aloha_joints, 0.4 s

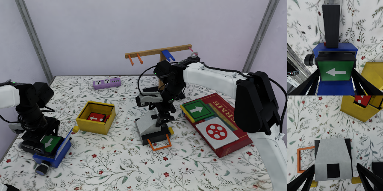R joints 38 134 120 -64 -25 -65, 350 -31 90, -10 45 -89, 96 28 3, 93. L joints -7 84 55 -62 1 -85, 231 366 74, -1 -1 -100, 98 -21 0, 74. Camera -166 0 647, 76 2 -65, 1 -100 -1
[-0.127, 1.460, 0.963, -1.080, 0.018, -1.488, 0.79, 0.671, 2.331, 2.092, -1.110, -0.437, -1.138, 0.99]

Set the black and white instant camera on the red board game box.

[-0.127, 1.460, 0.963, -1.080, 0.018, -1.482, 0.64, 0.689, 2.378, 2.072, -1.079, -0.439, -1.126, 1.00]
